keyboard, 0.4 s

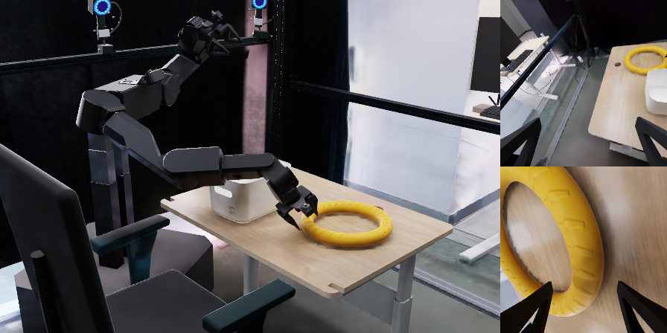R 169 749 1584, 49 85 20, -78 53 -34, 66. L -64 320 2183, 86 40 -31, -45 31 -84, 99. Camera 804, 0 34 94, 100 0 0

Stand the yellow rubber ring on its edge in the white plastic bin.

R> d8 f15 w3 z2 L> x1
